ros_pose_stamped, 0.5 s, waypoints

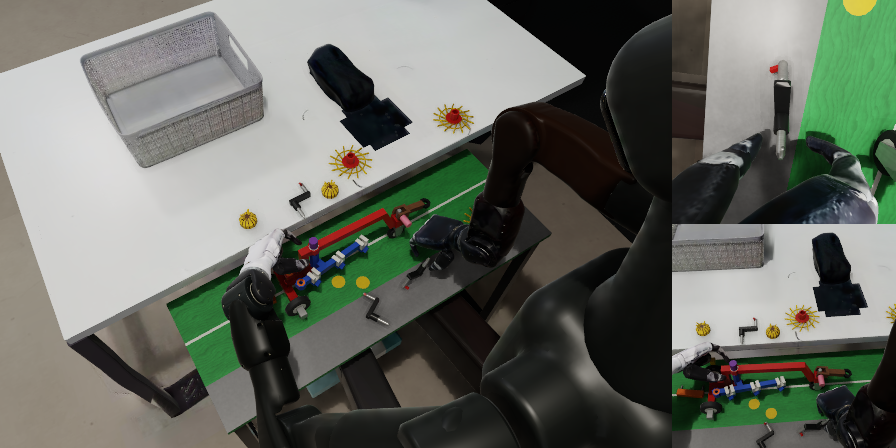R 367 -75 -87, -3 9 -100, 97 24 0, 37, tips 1 85 169, -1 138 184, -14 93 121, -32 100 124, -51 106 119. L 469 165 -6, -8 -71 -70, 99 -13 1, 37, tips -4 94 164, -4 153 169, 12 111 112, 28 109 113, 48 110 110. Camera -14 345 882, 48 -26 -84, -47 -88 0
right_pose: {position: {x: 0.3673, y: -0.0746, z: -0.0867}, orientation: {x: -0.615, y: -0.787, z: -0.027, w: 0.037}}
right_gripper: {position: 0.0368}
right_thumb: {thumb_x: 0.0011, thumb_y: 0.0847, thumb_z: 0.1688}
right_index: {index_x: -0.0010, index_y: 0.1381, index_z: 0.1840}
right_middle: {middle_x: -0.0137, middle_y: 0.0929, middle_z: 0.1210}
right_ring: {ring_x: -0.0323, ring_y: 0.1000, ring_z: 0.1240}
right_little: {little_x: -0.0512, little_y: 0.1061, little_z: 0.1190}
left_pose: {position: {x: 0.4689, y: 0.1651, z: -0.0061}, orientation: {x: 0.694, y: 0.608, z: -0.287, w: 0.258}}
left_gripper: {position: 0.0373}
left_thumb: {thumb_x: -0.0040, thumb_y: 0.0945, thumb_z: 0.1639}
left_index: {index_x: -0.0045, index_y: 0.1531, index_z: 0.1689}
left_middle: {middle_x: 0.0121, middle_y: 0.1107, middle_z: 0.1119}
left_ring: {ring_x: 0.0277, ring_y: 0.1089, ring_z: 0.1132}
left_little: {little_x: 0.0482, little_y: 0.1100, little_z: 0.1104}

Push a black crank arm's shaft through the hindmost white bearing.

right_pose: {position: {x: 0.3675, y: -0.0746, z: -0.0865}, orientation: {x: -0.615, y: -0.787, z: -0.026, w: 0.036}}
right_gripper: {position: 0.0416}
right_thumb: {thumb_x: 0.0011, thumb_y: 0.0849, thumb_z: 0.1687}
right_index: {index_x: -0.0010, index_y: 0.1379, index_z: 0.1839}
left_pose: {position: {x: 0.4651, y: 0.1427, z: -0.0272}, orientation: {x: 0.693, y: 0.608, z: -0.291, w: 0.254}}
left_gripper: {position: 0.0434}
left_thumb: {thumb_x: -0.0039, thumb_y: 0.0951, thumb_z: 0.1637}
left_index: {index_x: -0.0045, index_y: 0.1529, index_z: 0.1689}
left_middle: {middle_x: 0.0121, middle_y: 0.1107, middle_z: 0.1118}
left_ring: {ring_x: 0.0277, ring_y: 0.1089, ring_z: 0.1133}
